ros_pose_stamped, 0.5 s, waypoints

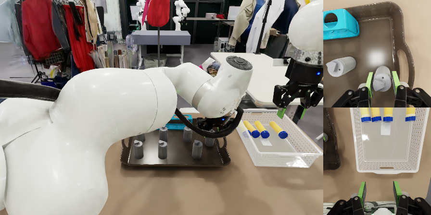R 498 -400 208, -1 1 -100, -1 -100 -1, 54. L 585 -191 59, 34 1 -94, 1 -100 -1, 34. Camera -17 0 532, 86 0 -51, 1 -100 0
right_pose: {position: {x: 0.4980, y: -0.4002, z: 0.2075}, orientation: {x: -1.000, y: 0.004, z: 0.004, w: 0.004}}
right_gripper: {position: 0.0542}
left_pose: {position: {x: 0.5852, y: -0.1910, z: 0.0591}, orientation: {x: -0.985, y: -0.002, z: -0.170, w: 0.004}}
left_gripper: {position: 0.0345}

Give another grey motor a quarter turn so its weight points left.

right_pose: {position: {x: 0.4979, y: -0.3998, z: 0.2076}, orientation: {x: -1.000, y: 0.005, z: 0.003, w: 0.003}}
right_gripper: {position: 0.0540}
left_pose: {position: {x: 0.5851, y: -0.1860, z: 0.0941}, orientation: {x: -0.980, y: 0.142, z: -0.140, w: -0.003}}
left_gripper: {position: 0.0531}
